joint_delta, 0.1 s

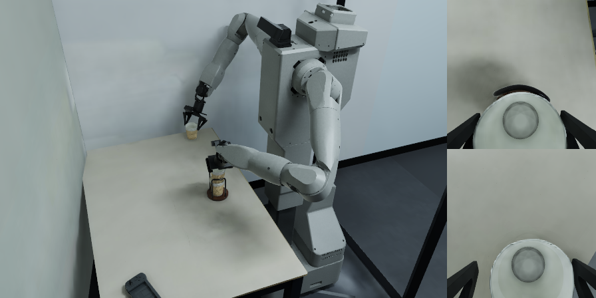R joints -40 -97 89 110 -63 -6 10, 362 -477 86, 46 33 -82, 57 -82 -1, 88. L joints 45 55 -76 -119 23 40 40, 392 33 154, -3 -55 -83, -100 7 -1, 71. Camera 909 1486 1315, -29 -77 -56, -94 35 0

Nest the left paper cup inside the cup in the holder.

R501507501495502497492502 L484491489525489473489497
